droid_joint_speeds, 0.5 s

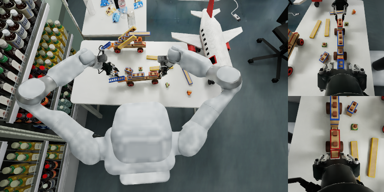R joints 43 48 -93 85 42 -25 -56, 515 -165 81, -1 26 -97, 100 2 -1, 31. L joints -58 -47 109 -89 -64 13 50, 513 132 151, 1 -50 -87, -100 -3 0, 41. Camera -27 -25 1216, 32 -1 -95, -6 -100 -1

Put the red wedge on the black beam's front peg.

[-0.03, -0.01, -0.01, 0.02, 0.02, -0.02, 0.06, 1.00, 0.00, 0.00, 0.00, 0.00, 0.00, 0.00, 0.00, 0.54]
